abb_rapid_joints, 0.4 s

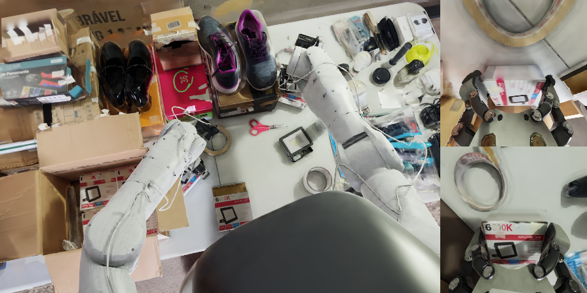R joints -35 -67 66 -34 -47 37 53, 559 -437 23, 25 -24 -94, -69 -72 0, 116. L joints 12 -96 26 -41 4 -13 -57, 443 8 15, 0 -1 -100, -91 -42 1, 113. Camera 184 26 1061, 25 -12 -96, -42 -91 0
T_ROB_R: MoveAbsJ [-35.0,-67.3,65.6,-34.0,-46.9,37.4,53.2], vmax, fine, tool0;
T_ROB_R: g_MoveTo 116.1;
T_ROB_L: MoveAbsJ [12.0,-96.0,25.6,-41.0,3.7,-13.4,-56.9], vmax, fine, tool0;
T_ROB_L: g_MoveTo 113.1;

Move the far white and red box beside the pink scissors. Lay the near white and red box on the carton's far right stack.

T_ROB_R: MoveAbsJ [-39.0,-57.8,63.4,-54.6,-49.2,44.1,66.9], vmax, fine, tool0;
T_ROB_R: g_MoveTo 111.9;
T_ROB_L: MoveAbsJ [7.3,-100.3,25.7,-45.1,6.1,-19.2,-59.3], vmax, fine, tool0;
T_ROB_L: g_MoveTo 108.8;
